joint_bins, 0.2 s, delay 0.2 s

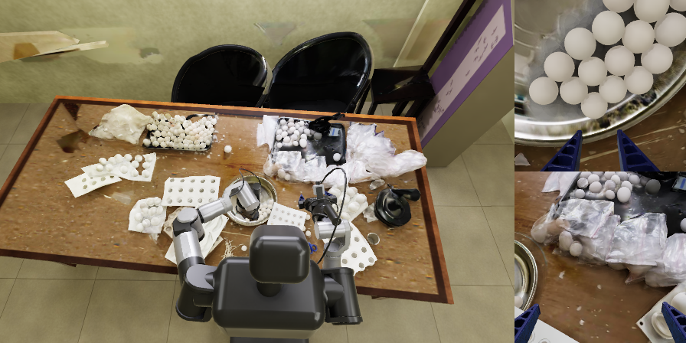R joints -11 -7 -6 -139 -14 86 -93, 442 -212 232, 82 13 -56, 17 -99 2, 103. L joints -65 35 -63 -82 65 84 59, 379 96 56, 0 0 -100, -48 -88 0, 30. Camera -90 9 1426, 48 3 -88, 1 -100 -2

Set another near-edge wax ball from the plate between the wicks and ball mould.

128 128 128 128 128 128 128 255 127 127 128 131 128 128 129 74
